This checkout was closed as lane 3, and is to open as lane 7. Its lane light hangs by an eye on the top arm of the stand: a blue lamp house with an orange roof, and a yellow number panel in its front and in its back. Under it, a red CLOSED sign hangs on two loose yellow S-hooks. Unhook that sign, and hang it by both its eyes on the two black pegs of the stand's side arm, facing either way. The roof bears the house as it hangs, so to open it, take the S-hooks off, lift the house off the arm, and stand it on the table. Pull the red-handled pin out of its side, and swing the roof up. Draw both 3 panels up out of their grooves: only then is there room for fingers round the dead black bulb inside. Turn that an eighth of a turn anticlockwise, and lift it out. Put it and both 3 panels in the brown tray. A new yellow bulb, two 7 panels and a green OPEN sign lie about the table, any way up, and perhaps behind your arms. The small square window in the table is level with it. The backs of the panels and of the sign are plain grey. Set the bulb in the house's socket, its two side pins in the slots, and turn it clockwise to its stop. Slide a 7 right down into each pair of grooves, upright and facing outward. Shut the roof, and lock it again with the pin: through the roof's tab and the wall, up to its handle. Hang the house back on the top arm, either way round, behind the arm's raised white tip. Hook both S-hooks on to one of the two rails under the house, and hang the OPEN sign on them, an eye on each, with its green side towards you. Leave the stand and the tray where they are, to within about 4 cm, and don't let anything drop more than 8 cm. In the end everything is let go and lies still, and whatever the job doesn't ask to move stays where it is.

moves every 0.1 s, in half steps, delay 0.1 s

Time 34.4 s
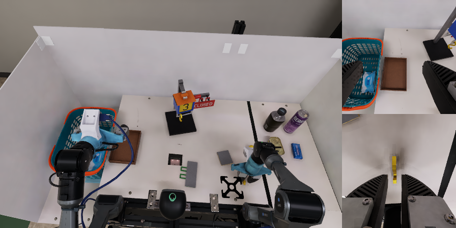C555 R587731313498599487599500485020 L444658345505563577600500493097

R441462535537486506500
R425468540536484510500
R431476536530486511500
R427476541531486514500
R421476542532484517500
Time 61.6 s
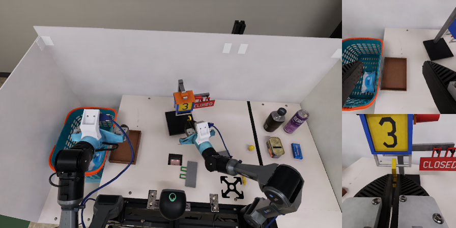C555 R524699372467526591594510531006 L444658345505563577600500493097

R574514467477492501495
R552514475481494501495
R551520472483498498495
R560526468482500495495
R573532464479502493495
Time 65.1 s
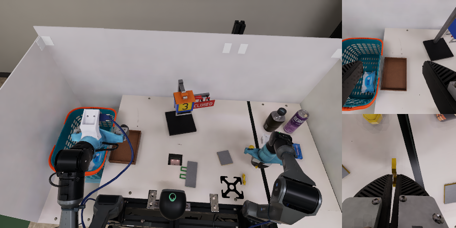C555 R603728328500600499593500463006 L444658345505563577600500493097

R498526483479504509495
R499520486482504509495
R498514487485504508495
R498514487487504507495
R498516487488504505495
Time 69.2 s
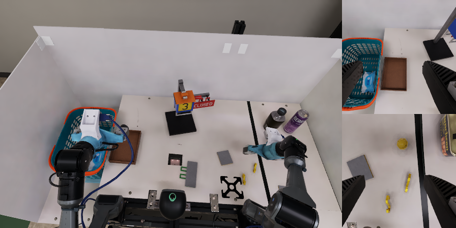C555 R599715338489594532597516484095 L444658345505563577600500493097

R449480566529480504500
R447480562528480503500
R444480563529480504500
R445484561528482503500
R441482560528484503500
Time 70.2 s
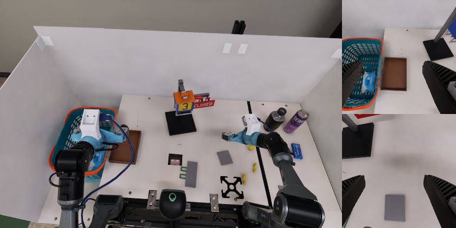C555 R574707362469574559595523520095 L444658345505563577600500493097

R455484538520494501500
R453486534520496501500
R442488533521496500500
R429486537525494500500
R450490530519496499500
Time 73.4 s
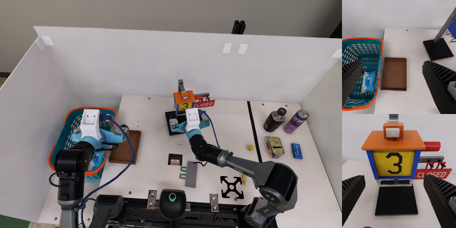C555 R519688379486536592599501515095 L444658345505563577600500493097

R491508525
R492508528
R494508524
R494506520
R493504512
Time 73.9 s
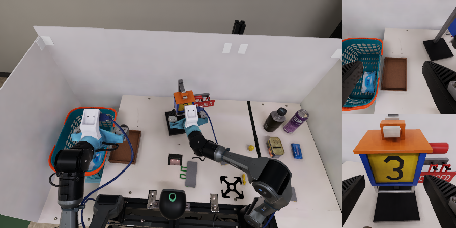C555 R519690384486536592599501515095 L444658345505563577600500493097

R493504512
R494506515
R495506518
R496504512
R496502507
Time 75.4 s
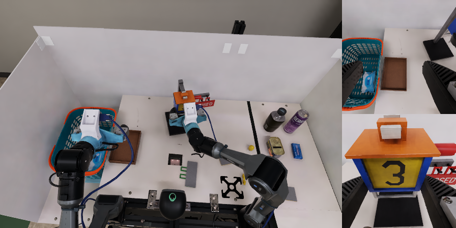C555 R518691388484536592599503516080 L444658345505563577600500493097

hold
R501496498
R501490498
R501484498499502497490
R501480498
R498480499
R498480499
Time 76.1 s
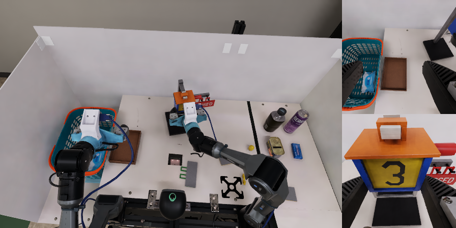C555 R518691388485537592599501515080 L444658345505563577600500493097

R498480499
R498482499
R498480499
R498480499
R498482499
R500482500
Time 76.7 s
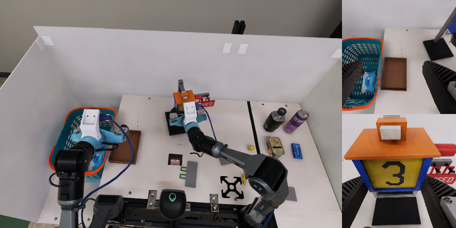C555 R518691388486538591599501515080 L444658345505563577600500493097

R502484501
R502486501
R502486501
R502490501
R504494502
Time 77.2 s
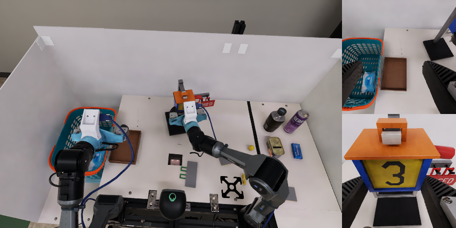C555 R518689388485537592599502515080 L444658345505563577600500493097

R504500500
hold
R505500491
R505500482
R507502474
R506502471498502499490
R504502480
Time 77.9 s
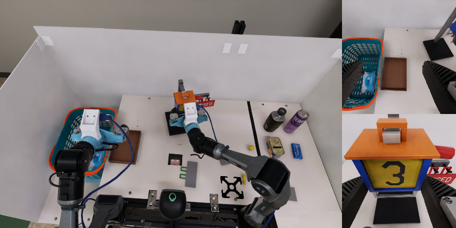C555 R518689385486537592599501515080 L444658345505563577600500493097

R503502481
R503502481
R504502480
R504504480
R504504480498500499490
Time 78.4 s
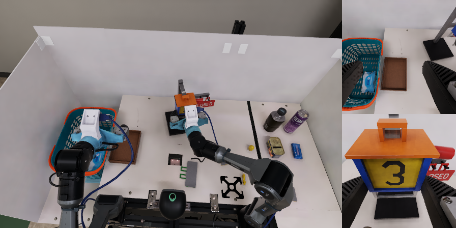C555 R519688382486537592599501514080 L444658345505563577600500493097

R504504480
R502504483
R503504490
R503504495
R502504496
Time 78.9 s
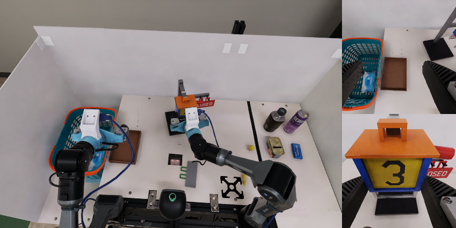C555 R519688379486537592599501515080 L444658345505563577600500493097

R502504496
R502504496
R501504498
R501504498
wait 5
R509504475501500489490
R519506451504500480490
R541524456502506479490
R560538477502514483490
R553536494501514489490
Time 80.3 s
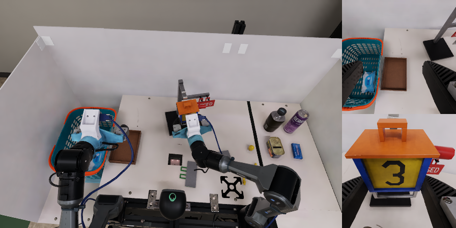C555 R523690372490537592599491514080 L444658345505563577600500493097

R559538504500518496490
R564540511501520498490
R574548514501524498490
R557538512501518498490
R558540510499518497490
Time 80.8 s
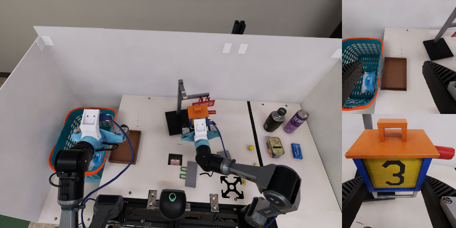C555 R535698372503538592599489501080 L444658345505563577600500493097

R564542507499520497490
R578550507499522497490
R560538507501518498490
R562536503501518498490
R568538500502520496490
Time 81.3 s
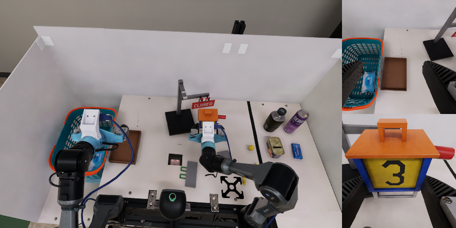C555 R547706372514539591599489489080 L444658345505563577600500493097

R582544498502522496490
R566536499502518496490
R566534494501518498490
R571534490502520496490
R582538486502522496490
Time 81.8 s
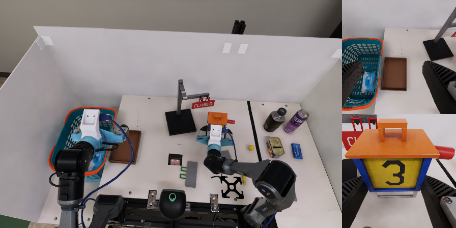C555 R559712371525539589597489478080 L444658345505563577600500493097

R566530490502518496490
R552536491504514502490
R541540495506512505490
R537544495505512507490
R530530495504508505490
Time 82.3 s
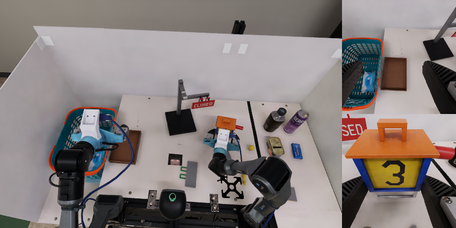C555 R569719369532539586594492468080 L444658345505563577600500493097

R519526499505506503490
R512524502505504503490
R510526503504504505490
R509524500504502505490
R512522499505502503490
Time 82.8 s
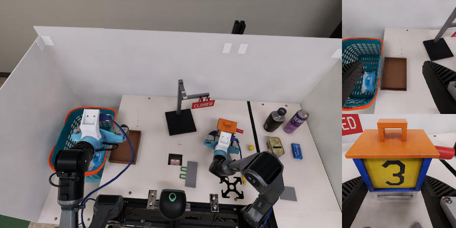C555 R570724369531539587594499466080 L444658345505563577600500493097

R512518499
R513518500
R514518499501504498490
R514516499
R517510498
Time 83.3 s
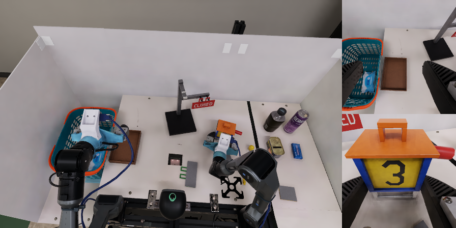C555 R569728369530538587594502467080 L444658345505563577600500493097

R517508498500504496490
R517508498500504496490
R517506498500504496490
R515506497500504496490
R514506496
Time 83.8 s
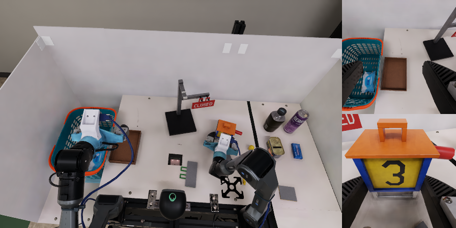C555 R570728369531538587594502466080 L444658345505563577600500493097

R509506496
R506504497
R504504497
R501504498
hold
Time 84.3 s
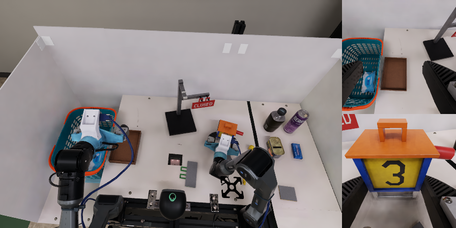C555 R571728369532537587594501465080 L444658345505563577600500493097

hold
R500502500500500500517
R500502500500500500517
R500502500499500502514
R498506499
R496506498
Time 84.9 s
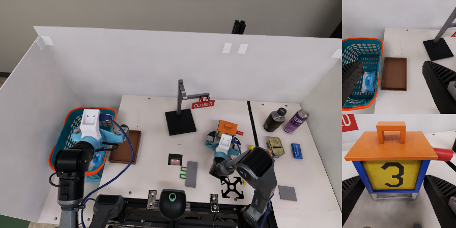C555 R572728369533536587594501465095 L444658345505563577600500493097

R496506498
R496506498
R496506498
R498504499
hold
hold
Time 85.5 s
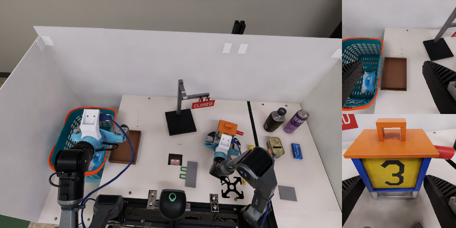C555 R571728369532537587594501465095 L444658345505563577600500493097

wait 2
R497496489 L525500518502510496500
R492490477 L549498535505520494500
R489486469 L571498551507526490500
R488484467 L583500553507530488500
R490482468 L587500550507530486500
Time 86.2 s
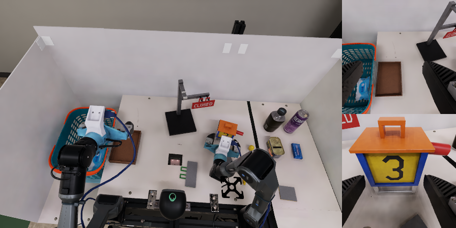C555 R570728366531538587594501465095 L451658349514561578599497484097

R492480469 L588500548507528486500
R495482479 L562500533506520489500
R502472479504504500500 L561500530504518488500
R507462474507504504500 L570502530504520488500
R510452469510506507500 L585502536505524487500
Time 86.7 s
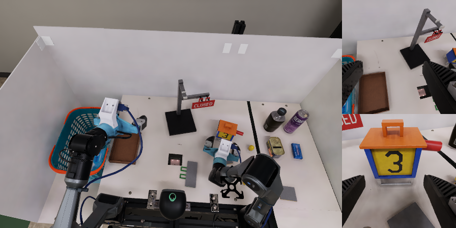C555 R568725360531538587594503465095 L465658357531556577594491468097

R509464478506504505500 L563502526504518488500
R518458475508506511500 L565504523504516488500
R526450468511506517500 L575508526503516486500
R529442461513508523500 L587506528504520484500
R522460471510506516500 L564504520502514488500
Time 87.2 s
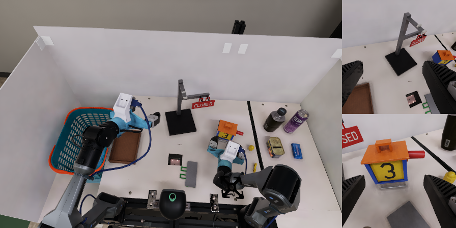C555 R571716355530536588592514463095 L479660363545552573588484456097

R529472479506508514500 L563506517502512488500
R541474483506510514500 L573510516501512485500
R548474482508512520500 L586512521502514483500
R536484487504510514500 L562510515502510488500
R540490492502512513500 L563512513501510489500
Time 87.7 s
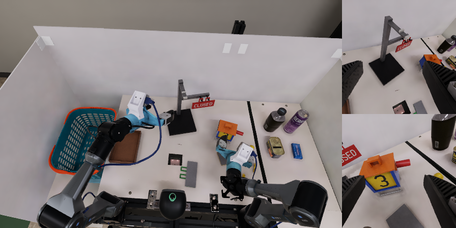C555 R578710351531534589587529459095 L493662367556547568582477448097

R549492497503514515500 L570516512500510487500
R562490499505516516500 L586522513499510484500
R541492499503510511500 L561518509499506488500
R546492504503512508500 L558522506498504490500
R562494508503518506500 L564528507498504490500
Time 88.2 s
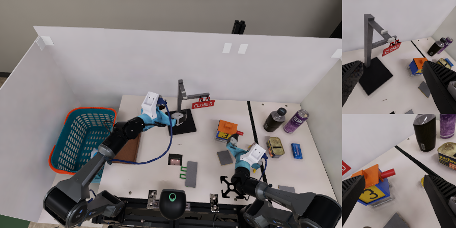C555 R588708350537535586578538451095 L507666369564542565577471443097

R579494510503522506500 L576536506497504489500
R553494510503514506500 L556528505497502492500
R552494505502512505500 L553534503497500494500
R561492500502516505500 L556540500498498495500
R576490497503520504500 L566550499497498494500
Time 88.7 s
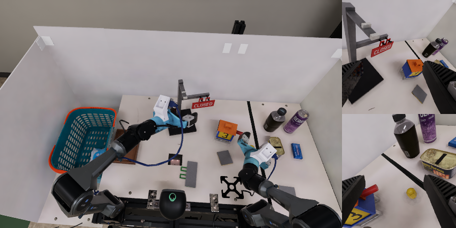C555 R602709350547537580569541440095 L519672370567539563574466442097

R554488501504514505500 L547540497
R552488496504514505500 L543544496498496499500
R560488489503516504500 L544550494
R576490481501520503500 L551562493497494501500
R553490489502514501500 L537548495
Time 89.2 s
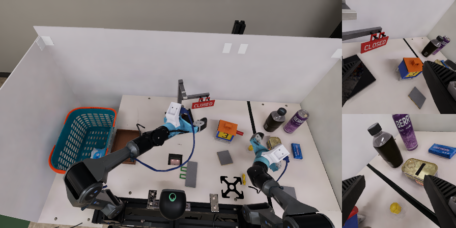C555 R616709347557539572558543431095 L529682369566540564575464444097

R523488499504504500500 L546538499502494501500
R505488507 L560532502508492502500
R501488507 L571530503511490501500
R499490506 L566538499512488504500
R500492504 L560546493510486507500
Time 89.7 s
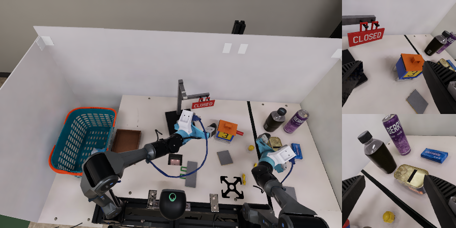C555 R621709346560539570555544429095 L541692368562540567578467447097

R500492504 L553546489509486509500
R500492504 L558544485511484508500
R501494503 L563540483516484508500
L569536480519484510500
L561542469518482514500
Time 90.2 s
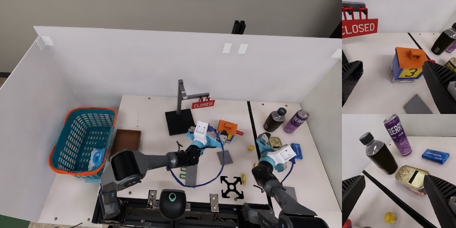C555 R621708346559538571555544430095 L553703366552538576585477453097

L550546461517482516500
L540548458515482515500
L527534469511488510500
L517528473509490509500
L510524473509490509500
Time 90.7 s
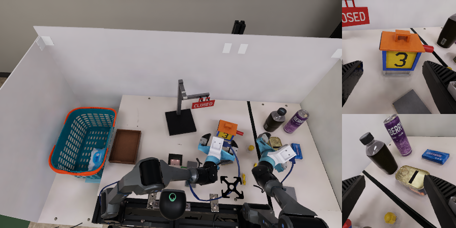C555 R621708346559538571556544430095 L563714359541535585591491460097

L508522472509492509500
L508520472507494508500
L508516477503494506500
L507512483504496505500
L506508485503496504500
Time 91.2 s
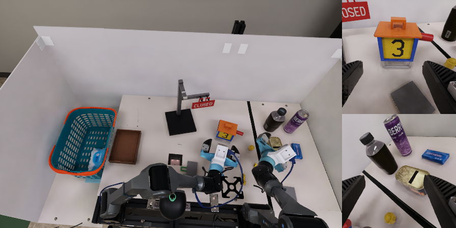C555 R621708346559538571556544430095 L564719354534533588593499464097

L506508485503496504500
L506508485503496504500
L507510483504498505500
L505506487
L505502491
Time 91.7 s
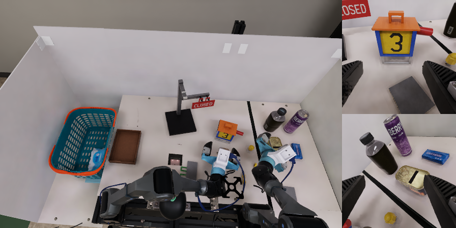C555 R621708346559538571556544430095 L565722352531532589594502467097

L503496495
L503496495
L503496495
L505496496
L505496496
L502498496
hold
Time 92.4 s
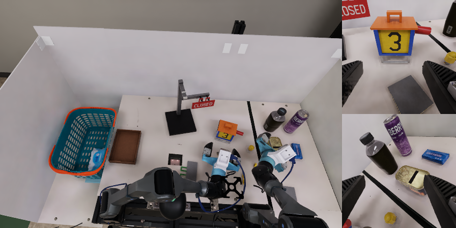C555 R621708346559538571556544430095 L565722351531532590594503467097

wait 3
L508508527
L518514552502498501500
L518514548
L517512554
L519510550
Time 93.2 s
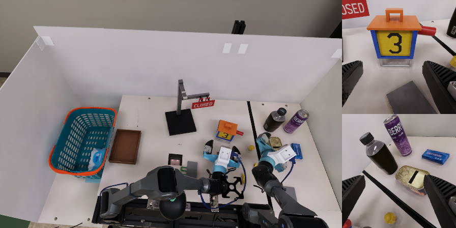C555 R621708346559538571556544430095 L567724357529531590595503469097

L521508545
L517506532
L515506528
L515504528
L516504526
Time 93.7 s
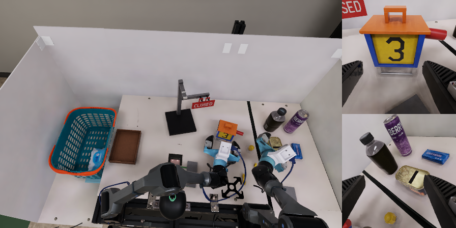C555 R621708346559538571556544430095 L569726364528532591595503469097

L513504523
L511504522
L511502522
L511502522
L510502519
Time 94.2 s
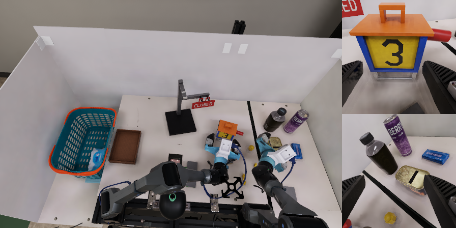C555 R621708346559538571556544430095 L571727368529532590595503469097

L509500514
L507498508
L505498507503502499460
L506498505503502499460
L505496507503502499460
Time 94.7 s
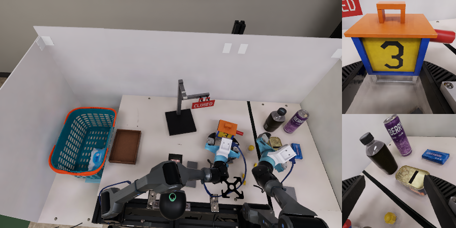C555 R621708346559538571556544430095 L571728369529531590595503468082

L503498506500502500460
L503498504500502500460
L504498502500500500460
hold
hold
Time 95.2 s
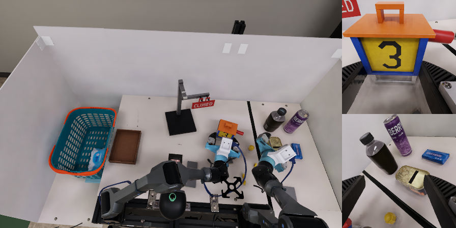C555 R621708346559538571556544430095 L572728370530531590595503468080

hold
hold
L498488499
L498478499
L495466504503500499490
L492456507
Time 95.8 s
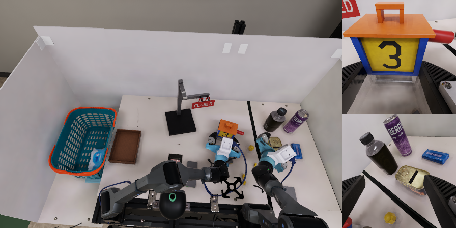C555 R621708346559538571556544430095 L572728370530531590594504467080

R476498519499488502460 L479436523512504495490
R453494538498476504460 L465420540520508492490
R442492546497470505460 L461412548524510488490
R430492547495464504472 L456408545527518487490
R424492546495462502484 L454410537527524487490
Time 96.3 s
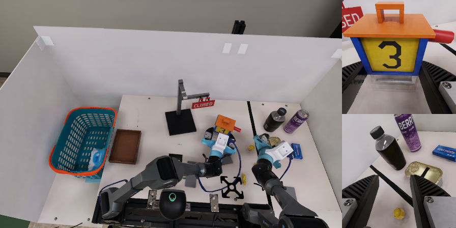C555 R615707351551540576561546435045 L567722375535526590592508462080

R429494540495466502495 L462418525523524490490
R425492535494464499500 L461434505518530491490
R419490534494460499500 L455446490514534491490
R430492526494464499500 L464454483509530491490
R425492522494464499500 L461468471502532492490
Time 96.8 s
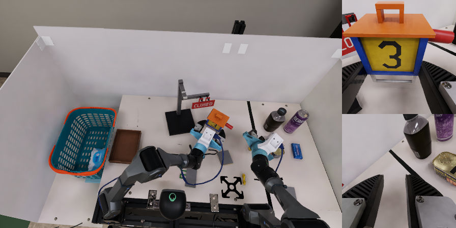C555 R601705359530543585575545451035 L556717378552520583583512445080

R417492520492462498500 L457478457498534495490
R429494515494468499500 L462478460497528494490
R434494510492468498500 L465484455494526495490
R434494506493468496500 L463488451492524494490
R430494504493466496500 L458492446489526494490
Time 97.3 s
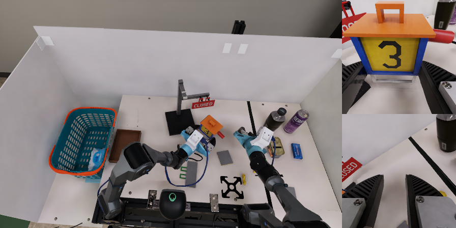C555 R588704362511547587584543467035 L547720369567528569569510428080

R428496500491464495500 L458500442488524496490
R426496495489462494500 L461506441488522496490
R434496492489466494500 L468502449489516494490
R429496485489462492500 L484504471496510491490
R423498480488458489500 L499506488501504489490
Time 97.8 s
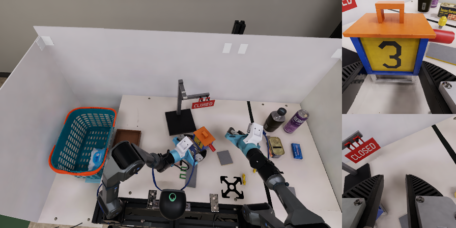C555 R575702361492553584591539485035 L537727357575538554557504418081

R421498470485454485500 L504508497503502490490
R424500464482452484500 L503512499502500492490
R433502456481454481500 L499510497
R438504450481456481500 L497508496
R450506444480458478500 L496508495
